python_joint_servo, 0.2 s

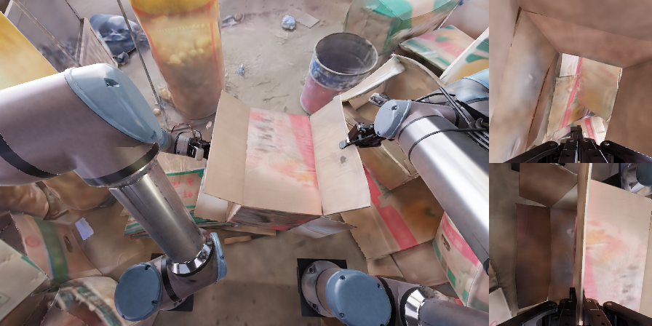R joints -100 -87 -117 -73 127 -10, 409 -297 395, 1 60 -80, 2 80 60, 5. L joints -64 -119 -121 -92 32 226, 444 68 233, -7 -97 -25, 34 -26 90, 0. Camera 82 0 945, 42 3 -91, 3 -100 -1
right.servo_j([-1.749, -1.522, -2.045, -1.267, 2.211, -0.178])
right.gripper.move(0.005)
left.servo_j([-1.125, -2.077, -2.114, -1.603, 0.567, 3.939])
left.gripper.move(0.000)

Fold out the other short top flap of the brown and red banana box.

right.gripper.move(0.000)
left.servo_j([-1.172, -2.109, -2.053, -1.705, 0.650, 3.946])
